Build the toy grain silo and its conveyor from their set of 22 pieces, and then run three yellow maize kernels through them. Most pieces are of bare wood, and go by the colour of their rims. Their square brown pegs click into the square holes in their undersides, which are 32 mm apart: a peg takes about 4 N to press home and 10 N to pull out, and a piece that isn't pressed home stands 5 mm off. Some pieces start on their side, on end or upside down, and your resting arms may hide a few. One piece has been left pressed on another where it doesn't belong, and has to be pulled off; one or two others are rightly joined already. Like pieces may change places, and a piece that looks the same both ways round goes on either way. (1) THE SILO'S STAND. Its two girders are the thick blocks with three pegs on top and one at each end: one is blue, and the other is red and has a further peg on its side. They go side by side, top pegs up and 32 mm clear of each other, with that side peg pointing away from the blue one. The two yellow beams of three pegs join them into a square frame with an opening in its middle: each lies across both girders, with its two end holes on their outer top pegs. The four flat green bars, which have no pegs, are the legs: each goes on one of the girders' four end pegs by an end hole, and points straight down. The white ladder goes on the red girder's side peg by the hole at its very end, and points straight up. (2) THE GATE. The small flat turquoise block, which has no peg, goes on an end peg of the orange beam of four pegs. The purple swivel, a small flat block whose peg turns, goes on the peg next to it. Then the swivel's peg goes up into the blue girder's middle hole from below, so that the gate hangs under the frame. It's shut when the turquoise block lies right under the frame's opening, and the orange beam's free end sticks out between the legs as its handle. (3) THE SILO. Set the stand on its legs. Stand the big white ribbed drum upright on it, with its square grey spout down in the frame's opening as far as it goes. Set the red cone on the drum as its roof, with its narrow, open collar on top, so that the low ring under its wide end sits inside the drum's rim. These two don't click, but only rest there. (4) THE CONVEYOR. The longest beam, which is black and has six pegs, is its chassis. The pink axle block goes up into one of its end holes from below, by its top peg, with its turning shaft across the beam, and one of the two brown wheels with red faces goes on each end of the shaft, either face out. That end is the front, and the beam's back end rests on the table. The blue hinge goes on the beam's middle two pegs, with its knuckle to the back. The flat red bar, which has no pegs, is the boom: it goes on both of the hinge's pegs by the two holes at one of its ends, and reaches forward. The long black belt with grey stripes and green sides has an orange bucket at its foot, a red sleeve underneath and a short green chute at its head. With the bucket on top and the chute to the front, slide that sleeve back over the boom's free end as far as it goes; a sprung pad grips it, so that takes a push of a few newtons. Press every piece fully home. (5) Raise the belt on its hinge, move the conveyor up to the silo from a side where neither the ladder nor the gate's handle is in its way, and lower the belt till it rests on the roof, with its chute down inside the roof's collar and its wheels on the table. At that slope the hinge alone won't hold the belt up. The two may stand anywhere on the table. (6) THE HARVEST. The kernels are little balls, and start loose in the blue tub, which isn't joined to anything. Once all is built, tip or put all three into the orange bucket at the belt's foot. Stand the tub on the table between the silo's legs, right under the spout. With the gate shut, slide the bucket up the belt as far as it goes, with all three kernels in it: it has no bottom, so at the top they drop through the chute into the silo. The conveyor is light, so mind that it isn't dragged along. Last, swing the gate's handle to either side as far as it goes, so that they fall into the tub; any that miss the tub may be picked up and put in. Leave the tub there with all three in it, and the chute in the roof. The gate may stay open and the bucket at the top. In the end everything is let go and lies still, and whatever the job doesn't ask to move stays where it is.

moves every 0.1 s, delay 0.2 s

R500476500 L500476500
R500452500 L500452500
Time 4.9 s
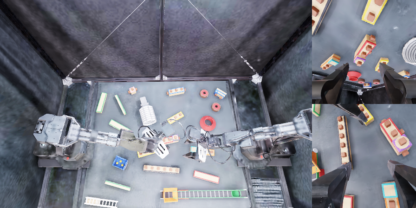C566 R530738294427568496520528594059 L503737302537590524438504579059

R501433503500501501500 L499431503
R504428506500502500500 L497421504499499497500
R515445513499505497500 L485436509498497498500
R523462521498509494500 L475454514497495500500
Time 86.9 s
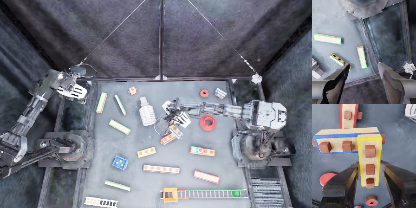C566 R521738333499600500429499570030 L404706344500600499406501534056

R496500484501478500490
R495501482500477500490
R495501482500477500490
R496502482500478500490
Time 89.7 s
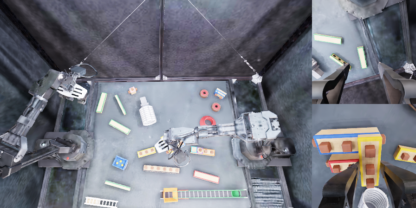C566 R509748304497600502414498449030 L404706344500600499406501534056

R504507499
R503505500
R502503501
R501502501
hold
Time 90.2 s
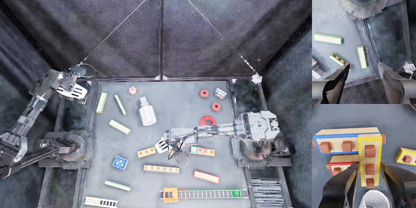C566 R510750303498600501414499449030 L404706344500600499406501534056

hold
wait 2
R499500502501501499490
R499502504502501498490
R498499503
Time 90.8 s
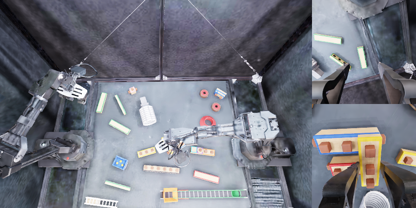C566 R510750303499600501414500449030 L404706344500600499406501534056

R496497502
R496497501
R496497501
R496497500
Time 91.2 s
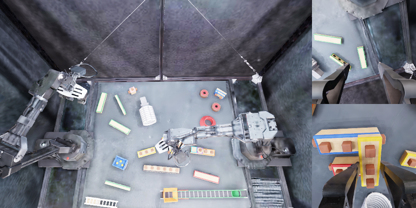C566 R511752304501600503414503448030 L404706344500600499406501534056

R495496500
R496497500
R498498501
R499499500
hold
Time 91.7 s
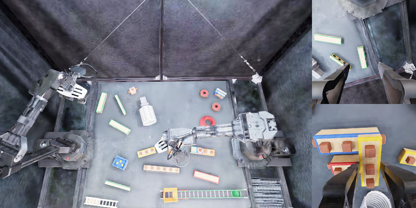C566 R510751304500600503414502449030 L404706344500600499406501534056

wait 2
R499501500
R500502499
R500503499
R500503499
R500503499
